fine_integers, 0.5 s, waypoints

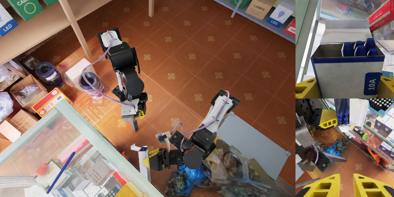R 117 -8 327, 33 53 -78, 68 -71 -20, 15. L 209 121 265, 69 -70 -19, -37 -11 -92, 58. Camera 255 164 983, -30 -27 -91, -66 75 0
11741,-796,32708,-24730,-8944,-7197,1488,20921,12094,26496,-11885,18909,-18046,5795

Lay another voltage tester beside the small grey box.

16263,6154,29273,-24850,-8999,-7162,1384,20922,12096,26502,-11884,18906,-18046,5497
